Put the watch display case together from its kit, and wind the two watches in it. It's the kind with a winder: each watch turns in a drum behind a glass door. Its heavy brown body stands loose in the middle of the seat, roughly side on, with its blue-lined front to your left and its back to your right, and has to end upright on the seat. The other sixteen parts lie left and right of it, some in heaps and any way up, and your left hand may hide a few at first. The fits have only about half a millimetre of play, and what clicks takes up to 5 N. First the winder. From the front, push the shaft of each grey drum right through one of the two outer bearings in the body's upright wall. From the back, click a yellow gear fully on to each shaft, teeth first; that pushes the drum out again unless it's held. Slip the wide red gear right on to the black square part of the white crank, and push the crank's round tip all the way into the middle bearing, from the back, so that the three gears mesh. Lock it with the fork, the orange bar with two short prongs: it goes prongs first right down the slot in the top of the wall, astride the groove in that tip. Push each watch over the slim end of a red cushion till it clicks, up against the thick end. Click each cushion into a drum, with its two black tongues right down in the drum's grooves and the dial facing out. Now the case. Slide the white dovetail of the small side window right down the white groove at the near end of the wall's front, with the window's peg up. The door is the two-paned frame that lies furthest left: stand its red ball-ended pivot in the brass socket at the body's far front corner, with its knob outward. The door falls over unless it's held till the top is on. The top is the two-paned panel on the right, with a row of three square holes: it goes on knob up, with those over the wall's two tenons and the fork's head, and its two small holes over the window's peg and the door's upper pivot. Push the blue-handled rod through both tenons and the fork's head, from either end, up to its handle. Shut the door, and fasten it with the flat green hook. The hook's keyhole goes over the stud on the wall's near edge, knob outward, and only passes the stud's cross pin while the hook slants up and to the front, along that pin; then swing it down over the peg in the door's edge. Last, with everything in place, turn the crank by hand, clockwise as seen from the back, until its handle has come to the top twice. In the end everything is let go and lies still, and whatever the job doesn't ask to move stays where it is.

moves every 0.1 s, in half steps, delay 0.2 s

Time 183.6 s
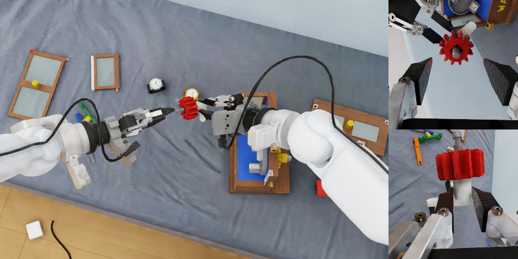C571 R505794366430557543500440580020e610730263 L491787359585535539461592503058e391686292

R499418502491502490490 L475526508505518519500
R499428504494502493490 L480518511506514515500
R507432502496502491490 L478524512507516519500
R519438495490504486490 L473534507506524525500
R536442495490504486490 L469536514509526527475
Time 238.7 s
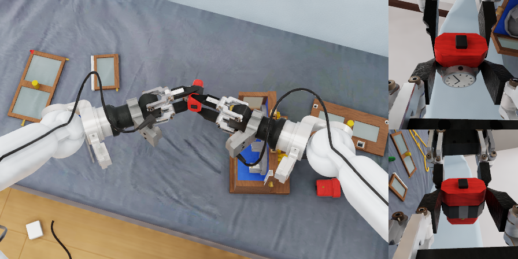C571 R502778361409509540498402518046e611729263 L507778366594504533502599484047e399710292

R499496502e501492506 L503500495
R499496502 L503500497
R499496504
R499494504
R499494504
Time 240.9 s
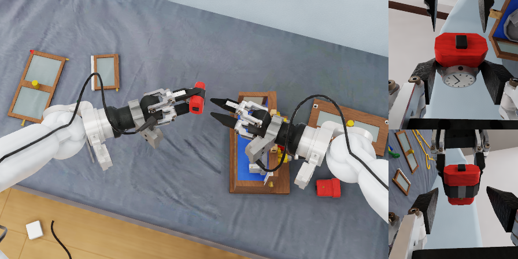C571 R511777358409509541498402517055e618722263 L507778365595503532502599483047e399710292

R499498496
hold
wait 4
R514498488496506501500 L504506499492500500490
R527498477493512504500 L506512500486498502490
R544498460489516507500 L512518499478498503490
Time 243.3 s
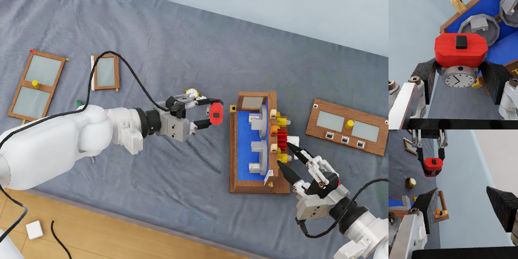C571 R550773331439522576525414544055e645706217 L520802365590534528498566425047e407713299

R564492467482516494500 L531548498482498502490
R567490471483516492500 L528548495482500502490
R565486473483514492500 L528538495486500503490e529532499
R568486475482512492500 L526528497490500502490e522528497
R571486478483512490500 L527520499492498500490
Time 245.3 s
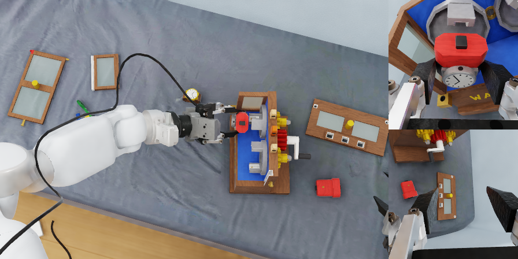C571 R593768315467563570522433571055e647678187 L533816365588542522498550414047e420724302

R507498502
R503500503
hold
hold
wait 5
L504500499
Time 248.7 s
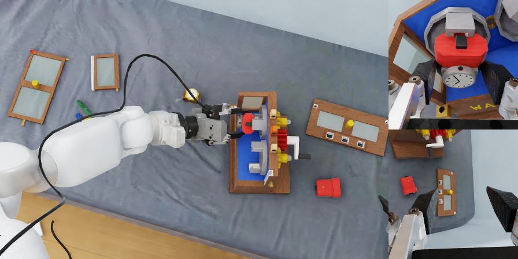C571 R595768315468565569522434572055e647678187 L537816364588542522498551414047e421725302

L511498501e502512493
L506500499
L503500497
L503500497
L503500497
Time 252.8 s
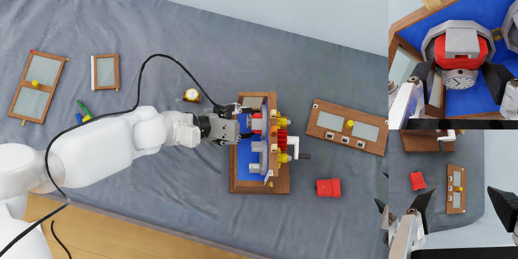C571 R595777316470573562519441578060e648682193 L543816364586545524498550414051e423726302

R490564502480496495500 L495504503
R490570502478496493500 L493504506
R489574497478496493500 L482498501
R487572497480496495500 L472490497
R488574493480496495500e491548546 L467488494
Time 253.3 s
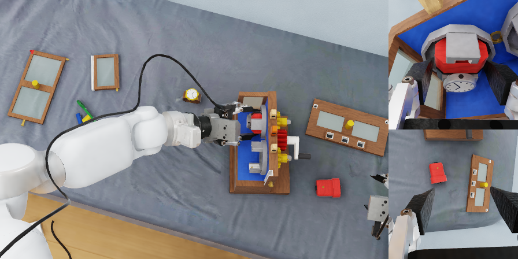C571 R594793317473584547513455588063e649692206 L542815364586545524498550414054e423726302

R489574497484496494500e488550542 L471488493500502502500
R488576503487498497500 L473490492503504503500
R488576503487498497500 L474490494503504505500
R492578502487498497500 L477496498504506507500
R490578502487498497500 L482500501507510511500
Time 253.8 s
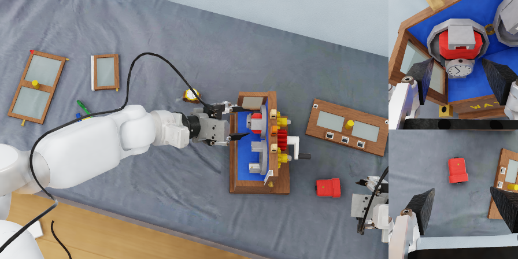C571 R591811317476591534509467594063e646702218 L536813363586546523496551414054e417722301

R494574501487498497500 L486502502507510511500
R493572506486498495500 L481502505510516516500
R494576510486498495500 L472506505514522523500
R498562523482498494500e462546563 L469504514517522527500
R506548532478496493500e457540573 L469506514517522527500
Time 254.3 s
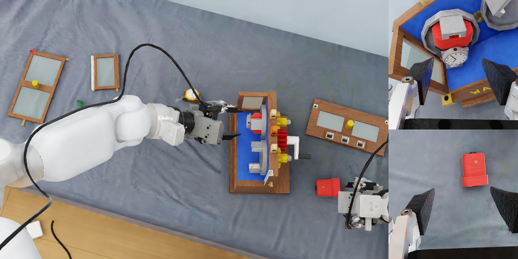C571 R590828319479595523506477597063e641711230 L531813363582554517480556419054e416718303

R507520552480498493500 L472506511517524525511
R513504559480498493500 L472508513517524525511
R513498550484498494500 L473512517517524527508
R512498538488498495500 L475512517515524527500
R506500517495498497500 L476512519515524527500e518490516
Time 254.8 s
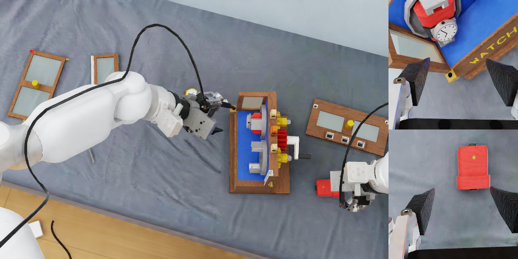C571 R592836327484599504503496600063e631718247 L524815366571570510451559435063e417711308

R502500510 L474514521517524527500e518492514
L477514522517524525500
L477516522517524525500
L475518523517524525500
L475520523515524527500
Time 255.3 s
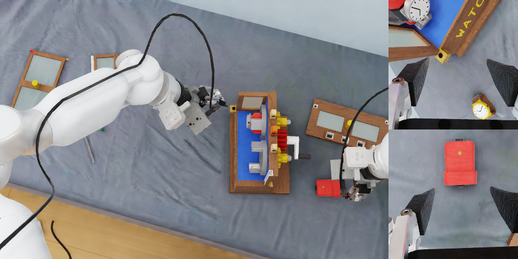C571 R593836330485599501502500600063e628718253 L517819371554584508426552457064e422708312

L475522525515524527500
L478522526517524527500
L476524527517524527500
L478524526515524527500
L477526531515524527500
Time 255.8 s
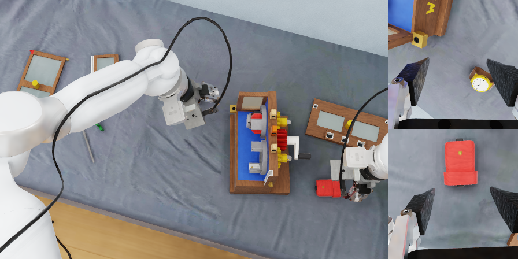C571 R593836330485599501502500600063e628718253 L510825378533594512408535485064e431706317

L477528533515524527500
L479528530514522523500
L484524525513518519500
L484520518510514516500
L492512510504508509500
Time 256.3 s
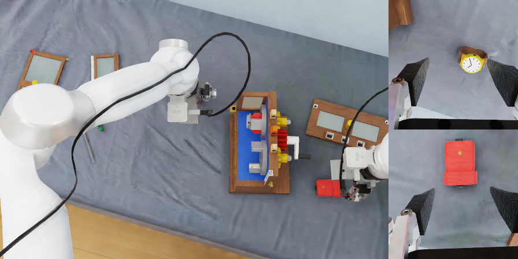C571 R593836330485599501502499600063e628718253 L505831385516597520401515507064e440705320

L492508510504508507500
L491508513504508509500
L490510511504508509500
L492510510506508509500
L493508506503504505500
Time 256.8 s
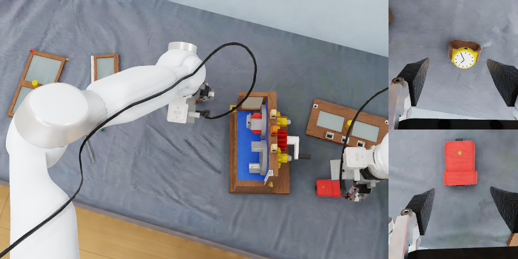C571 R593836330485599501502499600063e628718253 L503834387510597523401507514064e444706321

L495508505503504505500
L492510508504506507500
L493510504501504506500
L496508499
L496504499
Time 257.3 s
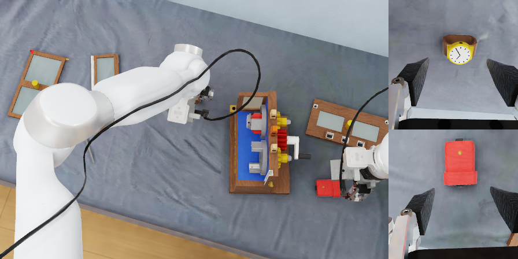C571 R593836330485599501502499600063e628718253 L502835390507596526402501519064e447707321

L497504497
L497504497
L497504497
L498504499
hold
hold
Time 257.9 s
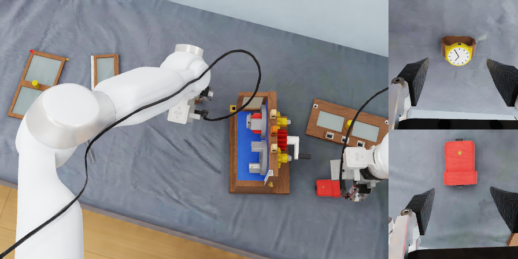C571 R593836330485599501502499600063e628718254 L502836390506596526402501519064e448707321

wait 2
R498514499 L501514504
R494528500498500500500 L500528508
R492540494 L498536509
R492540494 L496536509
R494534493 L498530509
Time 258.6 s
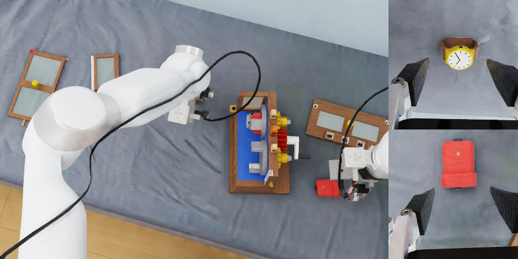C571 R592839331485599501501499600063e626720255 L502839391506596526402501520064e451709321

R495530495 L498526509
R497524497 L500522508
R497522497 L498518507
R497514497498500500460 L499510504500500502460
R499506494498500500460 L499504502500500502460
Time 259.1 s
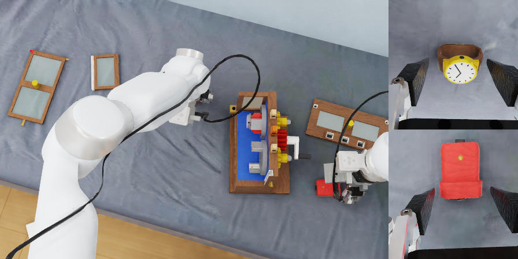C571 R591846331485599500502500600063e623723256 L502846392506596526402501519064e457715319

R499502494500500500460 L500500502500502500460
R499502494500500500460 L496500501500500500460
R501502496500500500460 L496500501500500500460
R501502496498500500460 L496500501500500500460
R501502496
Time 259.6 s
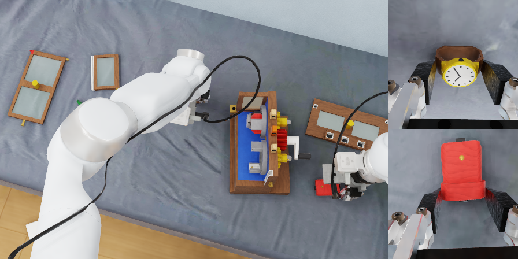C571 R591847331485599500501500600046e622724257 L502847393506596526402501520047e458716319

hold
hold
hold
R501488498 L500486500
R501474498 L500472500
R499454504 L505454503
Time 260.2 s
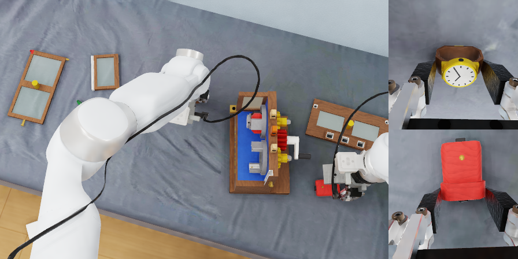C571 R591847330485599499501501600046e623723256 L501847392505597525402500520047e457714319

R499442511 L507444504
R497444513 L509446504
R497450513 L507452504
R496468509 L509472502
R498484509 L507488504
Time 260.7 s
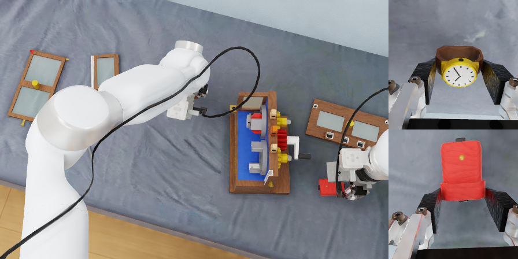C571 R591838329485599498501502600046e626719255 L501837392505597525402500520047e451708321

R498492507 L506498500
R498494507 L506498500
R498494507 L506498500
R498494507 L506498500
R498494507 L504498501
R500496506 L504498501
hold
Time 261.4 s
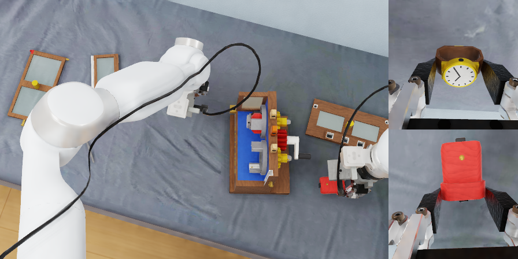C571 R591835330485599499501501600046e627718254 L502835393505596526402500520047e450707322

hold
hold
hold
R498496500508498498490
R496494501514494497490
R492492492521490493490
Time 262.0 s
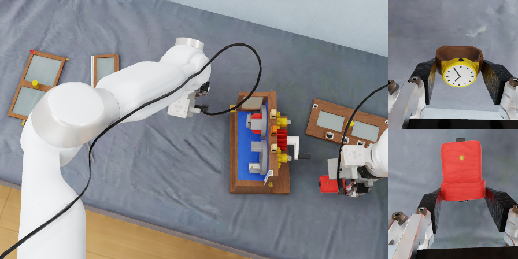C571 R591834331485599501501499600046e628718253 L502835393506596526402501520047e450707322

R489490490527488491490
R483488484529486491490
R485486483530484488490
R483486484531484490490
R481488482531484490490
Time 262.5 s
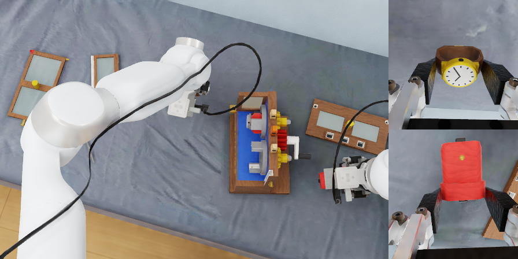C571 R590831333492597523492476597046e634716244 L502834393506596526402501520047e450706322

R485488481530486488490 Le507490504
R482488480531486490490 Le508488506
R483490482531484490490e510510448
R485492481530484488490e506514451
R483490484531486490490
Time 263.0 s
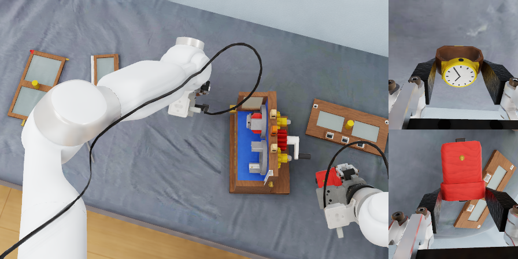C571 R587825333497586551475450583046e639715233 L502834393506596526402501520047e450705322

R484486486532486490490
R483488482531484490490 L501496487496494499490
R481488480529482491490 L505490478489490497490
R482484484529482491490 L512480466482484494490
R482480486529480491490e498514461 L512472460478480493490
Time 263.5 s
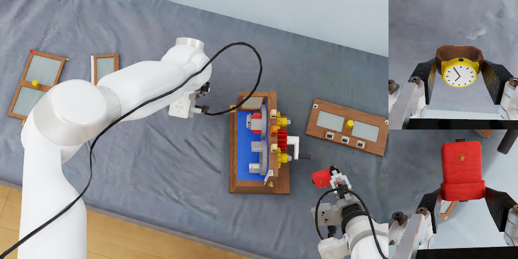C571 R583819333495564577458429557046e640717223 L503834390506597522401502516047e450705322

R480480486526478489490e498514459 L517468452475476492490
R484478487525480492490 L518466448473474490490
R482472492525478492490 L518466448473474490490e488482503
R482468494526476489490 L517466452473474490490e491484504
R480468493524474490490 L515466455473476492490
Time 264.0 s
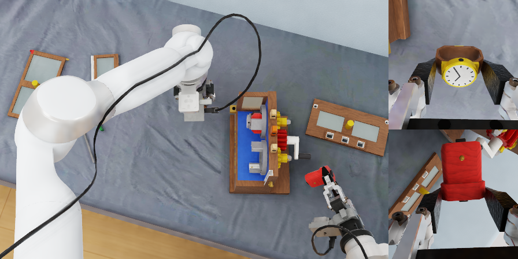C571 R577810332483543589443422526046e640719216 L507827376511599500401511493047e447703323

R479470491525474492490e498504478 L516468457473476490490
R479466497525472492490e498506478 L517466461473474490490
R481466499522472490490 L515468463473472492490
R481462505520472491490 L518472465473474492490
R477458508520470491490 L520472464471474491490
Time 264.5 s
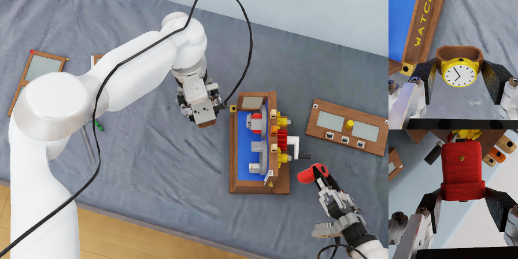C571 R570800331462524589435425492046e640718214 L511819364521595479406513467047e445702323

R474456511520468491490 L519472468471472491490
R474458511518468491490e501500510 L517472471473472490490
R473458515516468492490e498502515 L518472473473474492490
R472454521517468494490 L520472472471474493490
R470454526515466492490 L522470474471474491490
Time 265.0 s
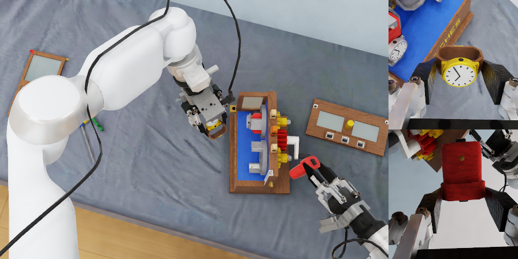C571 R563790333441514579436432464046e641717217 L517811356534586463416509446047e444704322

R469454531515466492490 L522472474471474491490
R468452535513464493490 L521472478471472493490
R466456537511464493490 L522472480471472493490
R468456543510464491490 L522470480471474491490
R464460544508464492490 L522472482471474491490
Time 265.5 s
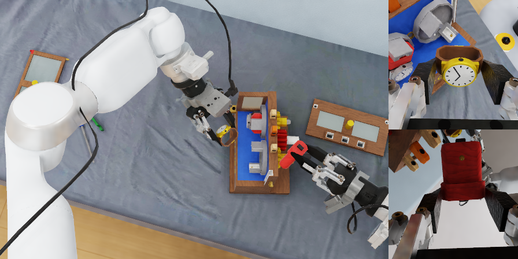C571 R554778338417510555450442436046e639716229 L524802349552570451434497425047e441708319

R465462548506464492490 L523472486471472491490
R463466551502464493490 L526472487471472491490e483506492
R467472550500470494490 L526472487471474491490e484504494
R471476547500474494490 L524474488472476495490
R480486534500480494490 L525474492471476493490
